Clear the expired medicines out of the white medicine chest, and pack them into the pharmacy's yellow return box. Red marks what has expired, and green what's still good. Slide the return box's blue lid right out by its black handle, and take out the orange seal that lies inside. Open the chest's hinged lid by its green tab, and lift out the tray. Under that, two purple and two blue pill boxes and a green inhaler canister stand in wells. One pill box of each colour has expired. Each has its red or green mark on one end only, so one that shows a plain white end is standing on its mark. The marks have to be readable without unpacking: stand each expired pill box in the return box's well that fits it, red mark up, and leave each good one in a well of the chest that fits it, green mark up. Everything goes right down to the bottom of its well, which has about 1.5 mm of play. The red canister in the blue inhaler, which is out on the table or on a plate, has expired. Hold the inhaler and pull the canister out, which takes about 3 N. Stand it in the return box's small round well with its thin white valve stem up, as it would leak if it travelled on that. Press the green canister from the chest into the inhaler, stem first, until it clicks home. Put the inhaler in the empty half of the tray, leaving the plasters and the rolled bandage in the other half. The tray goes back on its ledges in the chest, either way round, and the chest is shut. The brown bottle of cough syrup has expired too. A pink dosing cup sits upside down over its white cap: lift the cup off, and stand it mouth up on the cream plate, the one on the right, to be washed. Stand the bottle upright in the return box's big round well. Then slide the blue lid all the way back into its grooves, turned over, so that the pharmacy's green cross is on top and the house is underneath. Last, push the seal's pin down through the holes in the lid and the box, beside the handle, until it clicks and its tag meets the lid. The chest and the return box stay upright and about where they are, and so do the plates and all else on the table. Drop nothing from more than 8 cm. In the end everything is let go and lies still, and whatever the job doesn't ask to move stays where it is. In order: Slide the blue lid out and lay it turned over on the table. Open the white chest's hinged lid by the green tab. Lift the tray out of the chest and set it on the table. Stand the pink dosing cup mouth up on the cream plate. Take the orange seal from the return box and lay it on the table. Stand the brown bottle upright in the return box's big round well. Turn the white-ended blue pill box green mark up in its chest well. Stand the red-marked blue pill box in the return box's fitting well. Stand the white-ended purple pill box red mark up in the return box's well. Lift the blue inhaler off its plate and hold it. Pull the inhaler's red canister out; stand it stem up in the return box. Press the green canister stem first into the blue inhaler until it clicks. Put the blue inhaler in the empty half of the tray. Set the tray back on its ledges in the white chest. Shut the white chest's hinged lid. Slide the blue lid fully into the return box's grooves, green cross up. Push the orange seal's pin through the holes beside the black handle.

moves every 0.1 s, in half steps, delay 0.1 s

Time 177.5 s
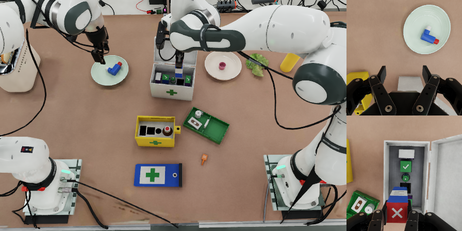C564 R505711417496600497509503600033e593613342 L427705422500600500510500599074e379599319

R483476429506500490490
R483480425506500492490
R487480423506500492490
R488478419506500492490
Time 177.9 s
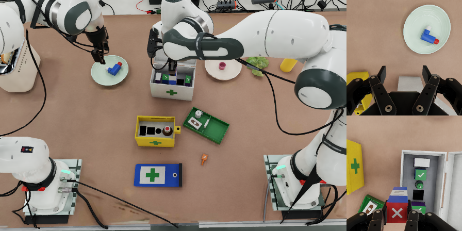C564 R496711404497600497507503600033e592612338 L427705422500600500510500599074e379599319

R499476440506502494490
R497476438508502494490 L514504501
R495476436508502494490 L530508501
R489478427508500494490 L544512502
